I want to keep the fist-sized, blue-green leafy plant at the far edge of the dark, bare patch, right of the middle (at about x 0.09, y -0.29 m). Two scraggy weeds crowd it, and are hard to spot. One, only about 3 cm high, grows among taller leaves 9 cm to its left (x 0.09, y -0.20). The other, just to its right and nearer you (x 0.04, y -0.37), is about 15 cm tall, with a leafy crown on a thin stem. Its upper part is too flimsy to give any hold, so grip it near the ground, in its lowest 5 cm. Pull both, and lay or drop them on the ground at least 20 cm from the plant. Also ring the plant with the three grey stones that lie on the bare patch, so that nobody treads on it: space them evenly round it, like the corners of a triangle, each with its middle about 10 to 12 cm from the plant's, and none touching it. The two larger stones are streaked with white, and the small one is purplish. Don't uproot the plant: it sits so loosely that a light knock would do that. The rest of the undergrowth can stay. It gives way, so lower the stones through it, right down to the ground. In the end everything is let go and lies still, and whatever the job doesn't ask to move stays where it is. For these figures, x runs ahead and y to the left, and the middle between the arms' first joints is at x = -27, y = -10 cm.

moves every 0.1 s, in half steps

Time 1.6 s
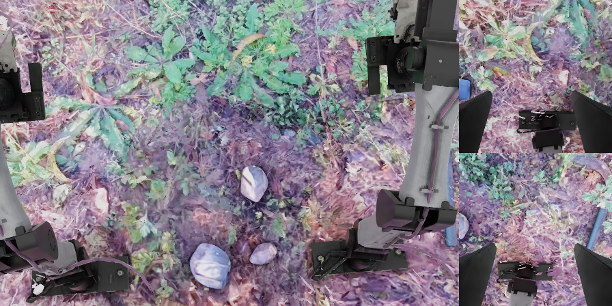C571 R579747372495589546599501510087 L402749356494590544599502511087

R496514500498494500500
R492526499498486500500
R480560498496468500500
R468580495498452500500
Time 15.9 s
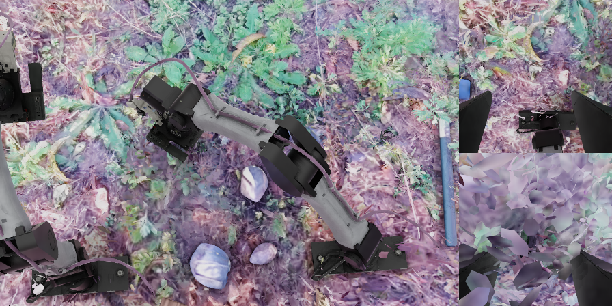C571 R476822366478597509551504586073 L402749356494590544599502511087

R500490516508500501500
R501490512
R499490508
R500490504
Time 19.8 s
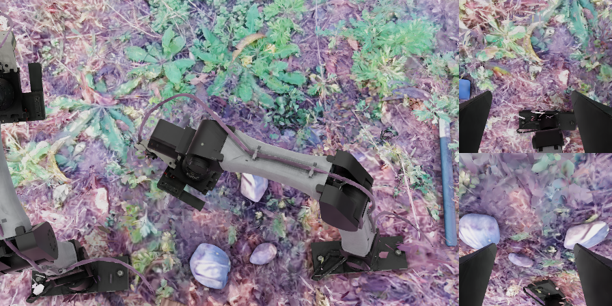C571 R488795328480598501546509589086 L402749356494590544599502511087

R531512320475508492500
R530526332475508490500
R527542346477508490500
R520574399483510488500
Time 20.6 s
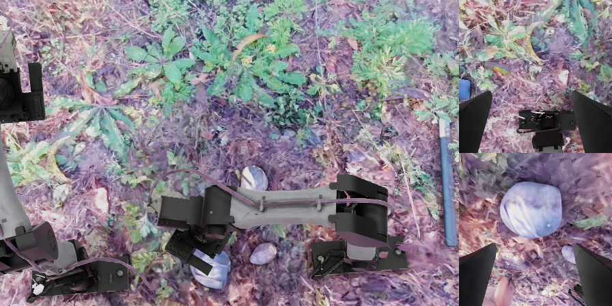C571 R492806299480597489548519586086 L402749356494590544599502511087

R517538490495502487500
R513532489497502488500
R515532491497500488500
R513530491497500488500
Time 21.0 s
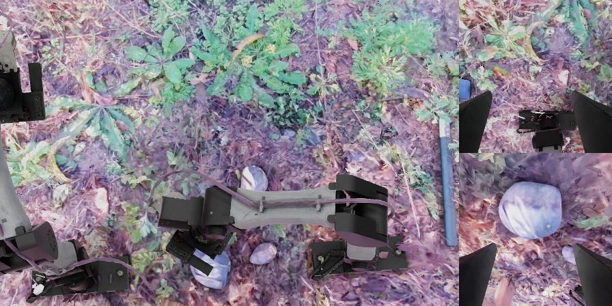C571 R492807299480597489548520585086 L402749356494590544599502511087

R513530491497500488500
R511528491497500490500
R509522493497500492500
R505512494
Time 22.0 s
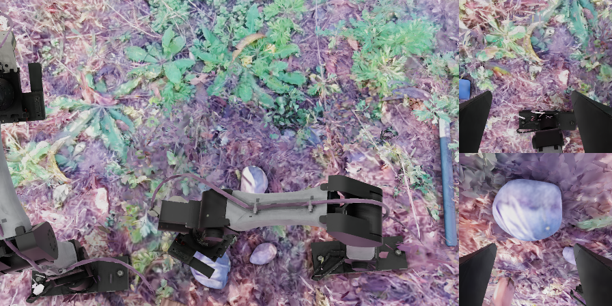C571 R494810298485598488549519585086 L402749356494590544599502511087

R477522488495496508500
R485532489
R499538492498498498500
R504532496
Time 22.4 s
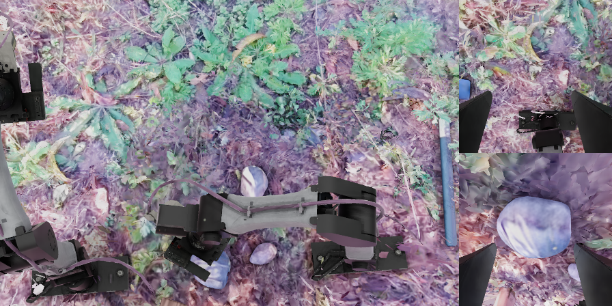C571 R490815297481597486548522585086 L402749356494590544599502511087

R506526499
R504516496500502496500
R502512496
R499508494504502496500
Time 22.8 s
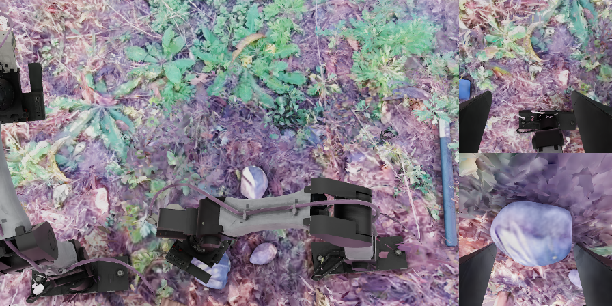C571 R491819296483598485548521585086 L402749356494590544599502511087

R495506493506502497500
R493506493510502497500
R490504499512502497500
R487502505512502497500
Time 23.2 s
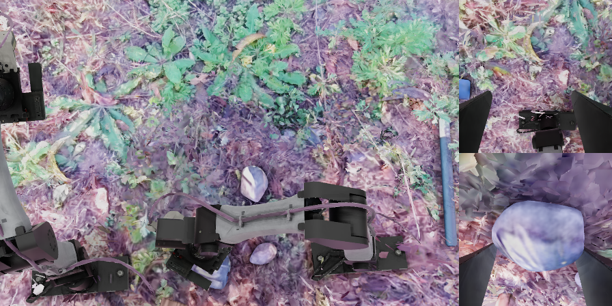C571 R492822293487598487548518586086 L402749356494590544599502511087

R483500506510502499500
R483496508510502501500
R483494508508502503500
R483494508506500503500
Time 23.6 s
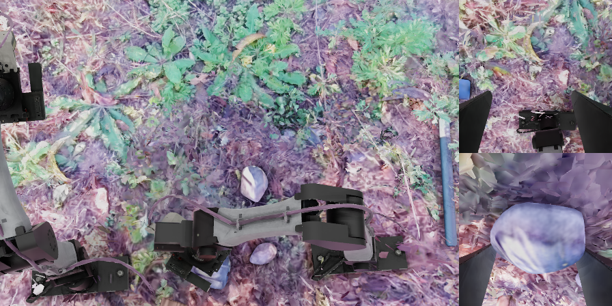C571 R492822293489599489549515586086 L402749356494590544599502511087

R483494508506500503500
R483494508506500503500
R483494508506500505500
R483494508506500505500
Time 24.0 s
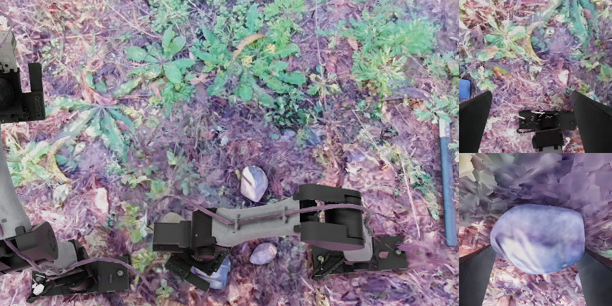C571 R492822293489599490549514586086 L402749356494590544599502511087

R485494507504500504500
R489494505
R496494502
R498496500
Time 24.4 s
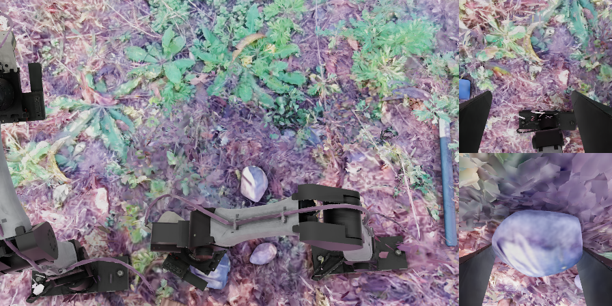C571 R491822294488599492549513586086 L402749356494590544599502511087

R498496500
R498496500
R498496500
R498496500
R498496500
R498496500
R498496500
R498496500
R498496500
R498496500500500502460
R498496500500500502460
R498496500500500502460
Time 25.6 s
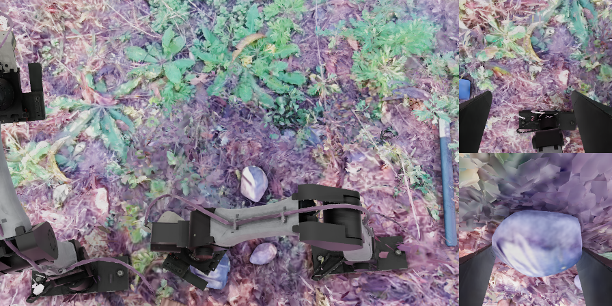C571 R490822294488599492549513586085 L402749356494590544599502511087

R500496500500500502460
R500496500500500502460
R500484500
R500470500
R501438512
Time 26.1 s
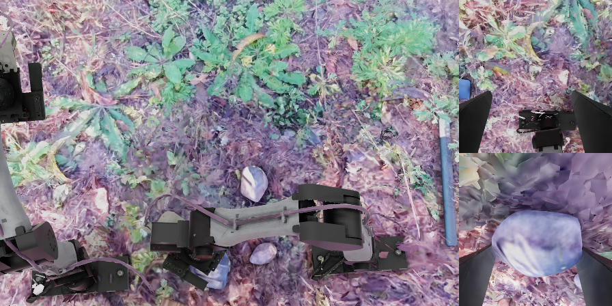C571 R491821294490599492549512586085 L402749356494590544599502511087

R504408526500502502490
R509420577501506508490
R514448626503512510490
R531476658506512505490
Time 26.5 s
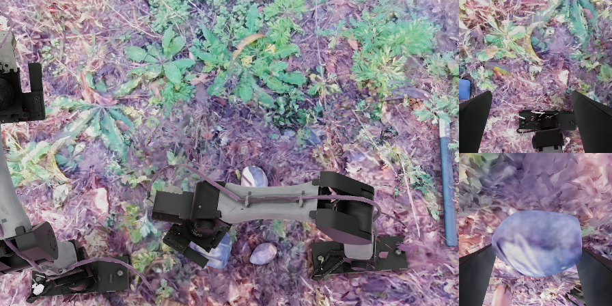C571 R492811308486599493554514583085 L402749356494590544599502511087

R545490659504508498490
R550492655504504498490
R546492655504502500490
R540492654504502500490
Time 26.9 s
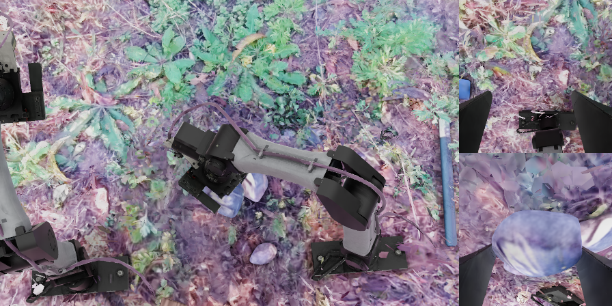C571 R499809336484599498562512578085 L402749356494590544599502511087

R538500654502502498490
R542510651501502494490
R542514649498502496490
R542510649498502496490
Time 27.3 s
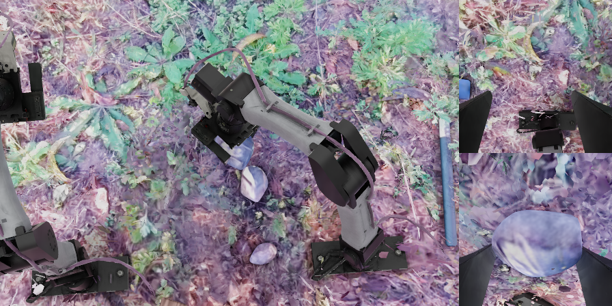C571 R505809364484599502567509573085 L402749356494590544599502511087

R540508648498502498490
R531530619498502498490
R522554590
R514570542494498497490
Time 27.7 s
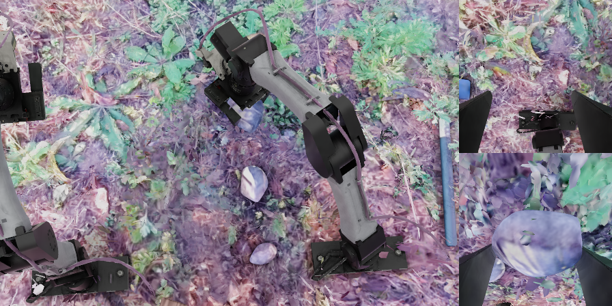C571 R510813385485599505571508570085 L402749356494590544599502511087

R503576512494496499490
R501560492492496499490
R508556479488498497490
R510548475486498495490
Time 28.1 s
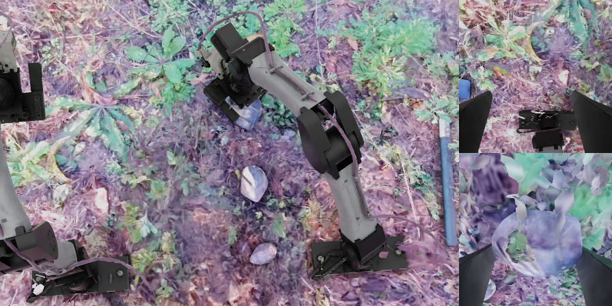C571 R509819388483598507569507572085 L402749356494590544599502511087

R510540475486498495490
R510532477488500495490
R510530477488500495490
R510530477488500495490
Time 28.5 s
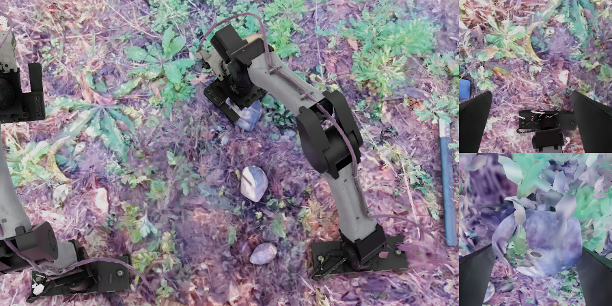C571 R509820388483598507569507572085 L402749356494590544599502511087

R510530477488500495490
R508526481490500497514
R505516486492500497500
R501506494
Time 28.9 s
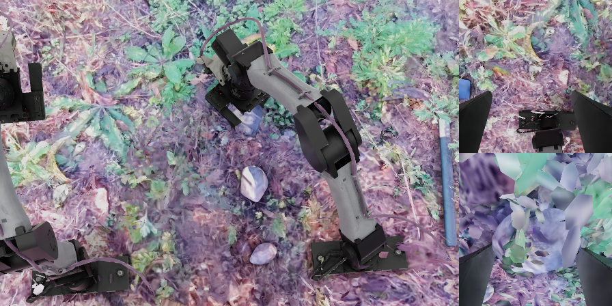C571 R511823386485599503569508572086 L402749356494590544599502511087

R500502496
R500502496
R500502496
R498502496
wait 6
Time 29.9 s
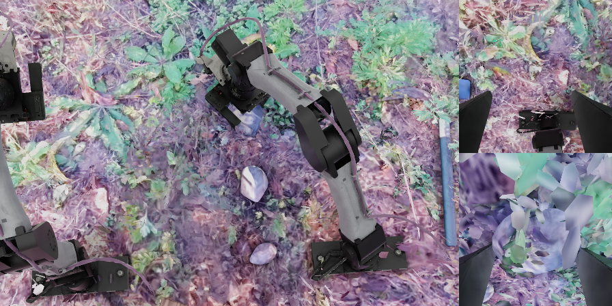C571 R511823386485599503569508572086 L402749356494590544599502511087

R500492500
R502482498
R502470498
R502458502
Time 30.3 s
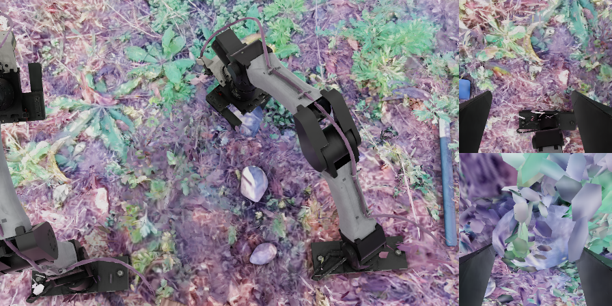C571 R511822384487599500569510571086 L402749356494590544599502511087

R505430507506500505500
R507406511508500505500
R512372501511506507500
R515344493517514510500
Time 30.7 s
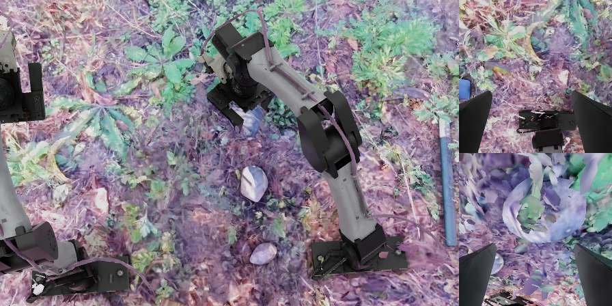C571 R513813381489599494570513570087 L402749356494590544599502511087

R513362445525542510500
R511392403533570511500
R518436355530592505500
R517468337524604500500
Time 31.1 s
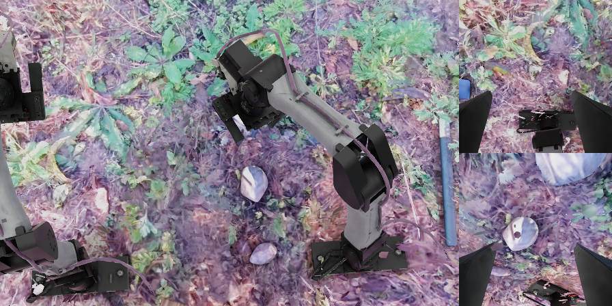C571 R514798361483598508586511549087 L402749356494590544599502511087

R522498349522610496500
R524512370524612496500
R520542432524586498500
R515568485524562500500
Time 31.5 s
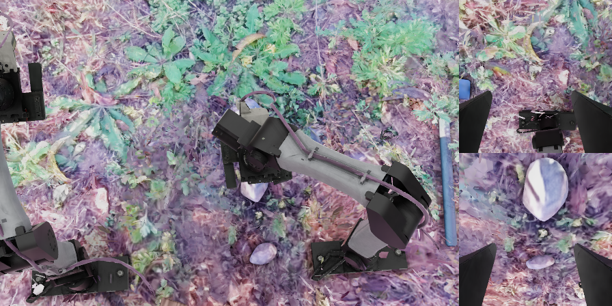C571 R515801338491598517599507515087 L402749356494590544599502511087

R519566516520538498500
R525550516515524495500
R519526516515512495500
R519514516513508495500
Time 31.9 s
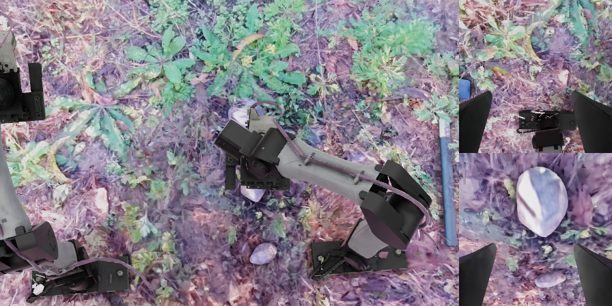C571 R515810338492598521600508500087 L402749356494590544599502511087

R519508516513506493500
R517506516513504493500
R517506516513504493500
R517506516513504495500
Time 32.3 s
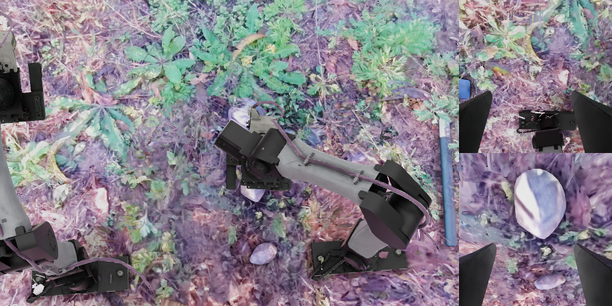C571 R516810338494597522600507499087 L402749356494590544599502511087

R515504513511502495500
R511498509508502497500
R505494509506502501500
R502494504
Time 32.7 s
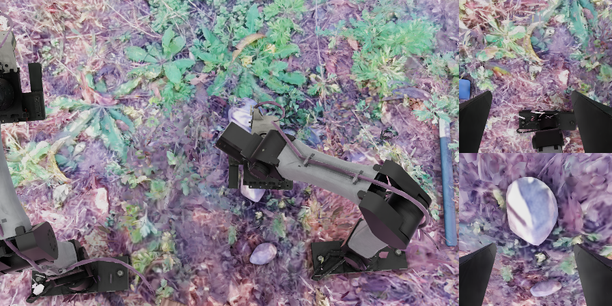C571 R517811340497597525600504498087 L402749356494590544599502511087

R500494502
R498492502
R498496500
hold
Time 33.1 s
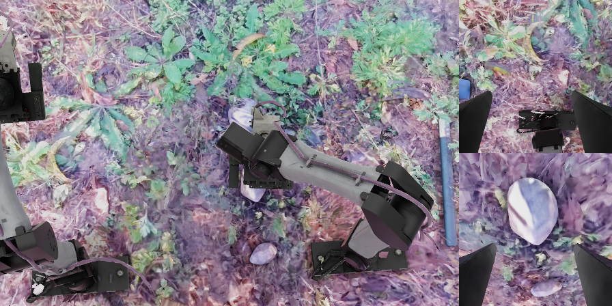C571 R517811340496596526600505498087 L402749356494590544599502511087

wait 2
R491504507502498504500
R483508514503496506500
R486526517
R495546514
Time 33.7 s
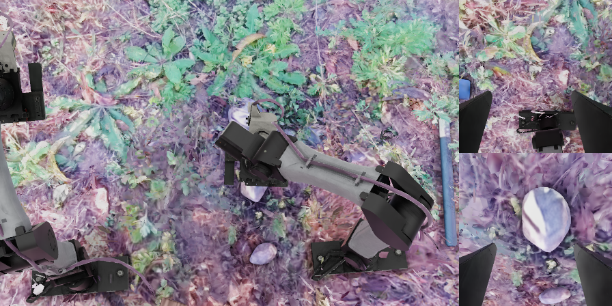C571 R513811343489595530599511499087 L402749356494590544599502511087

R507558507495496493500
R516564503491498489500
R516552501491498489500
R512542499491498491500
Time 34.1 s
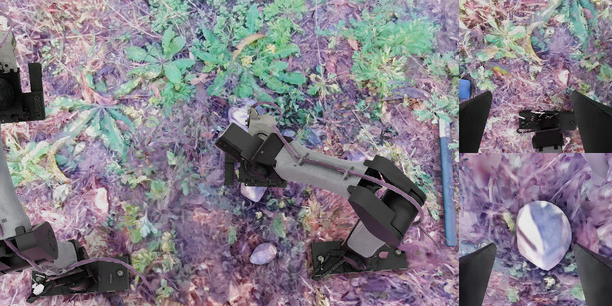C571 R514818344491595530600510498087 L402749356494590544599502511087

R512534497493498491500
R513530495493498493500
R511526495493498493500
R508522497493498493500
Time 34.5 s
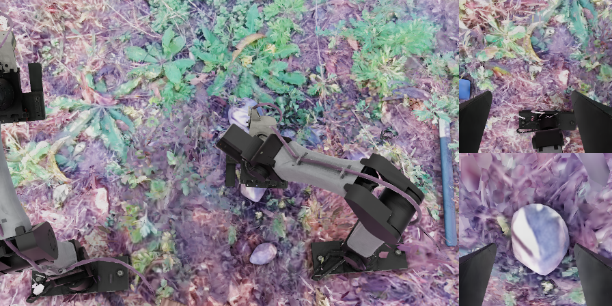C571 R515820344492595529600509498087 L402749356494590544599502511087

R506518497493496493500
R506516497494496495500
R506516497494498495500
R506516497494498495500
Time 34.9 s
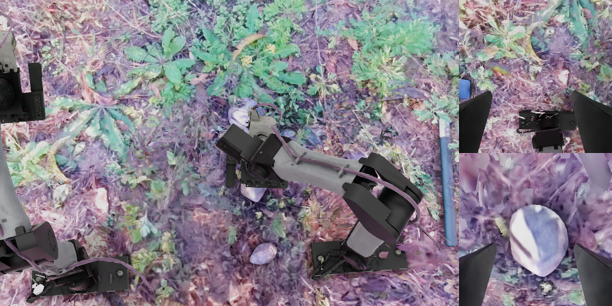C571 R515821344493595529600508499087 L402749356494590544599502511087

R504514496494498495500
R502508496
hold
hold
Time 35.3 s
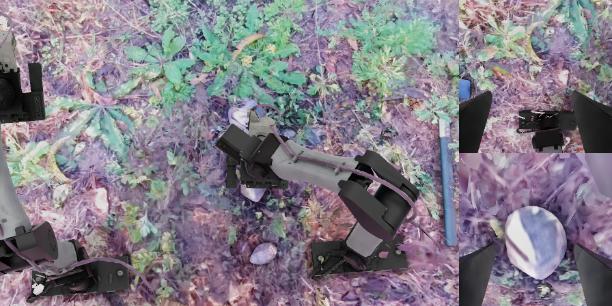C571 R516822343494596527600506499087 L402749356494590544599502511087

hold
R500500500500500500460
R500500500500500500460
R502500500500500500460
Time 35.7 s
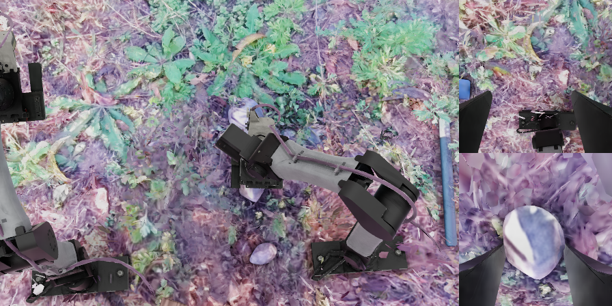C571 R515822343494596526600507500064 L402749356494590544599502511087

R504500500500500498460
R502500500500500498460
R502500500500500498460
R502488500
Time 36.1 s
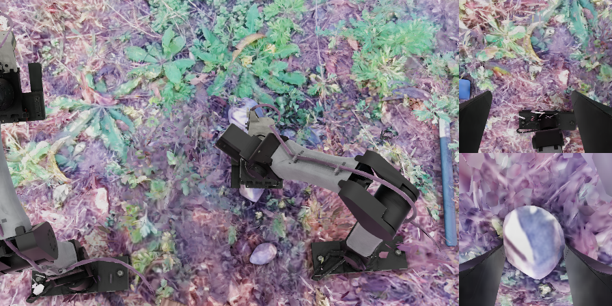C571 R515822343494596526600507500064 L402749356494590544599502511087

R502476500
R501440506
R497404516506500505490
R525406553511492513490
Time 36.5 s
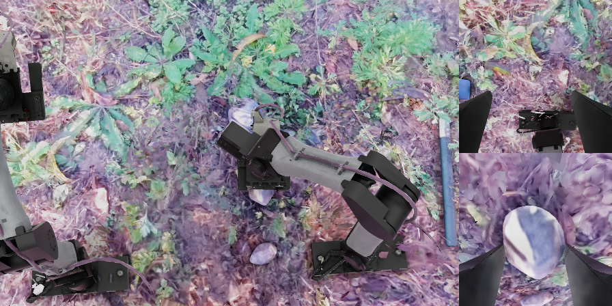C571 R521819340503598520600497499064 L402749356494590544599502511087

R556420584514482519490
R600446592511474515490
R617470583507462509490
R620484572503456506490
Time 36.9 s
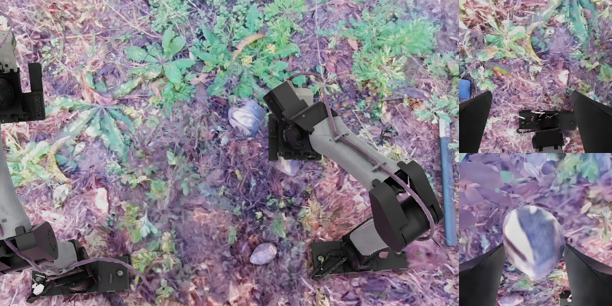C571 R539811357496597523600504501064 L402749356494590544599502511087

R616488571503452506490
R577516553505456507490
R541544538507460507490
R507562513503470506490
